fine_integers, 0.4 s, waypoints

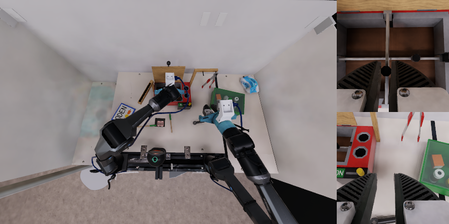R 294 -238 188, 76 7 -65, 9 -100 0, 21. L 422 -20 100, 48 3 -88, 3 -100 -2, 12. Camera 115 -16 691, 28 -1 -96, 2 -100 1
29404,-23814,18817,-28151,-1314,-13020,2097,42161,-1954,10039,-30138,-353,-7733,1190

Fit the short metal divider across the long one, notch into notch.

29405,-23818,18818,-28153,-1340,-13026,2056,41939,-2027,9462,-29904,-379,-8780,0
